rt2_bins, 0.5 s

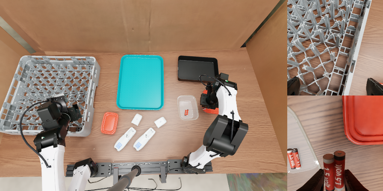R 315 -387 94, -2 0 -100, -25 -97 0, 19. L 286 325 227, 65 16 -74, 23 -97 -1, 72. Camera 54 -33 945, 37 0 -93, -4 -100 -1

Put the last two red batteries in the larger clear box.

0 142 165 129 128 127 131 255 128 128 128 128 128 128 59
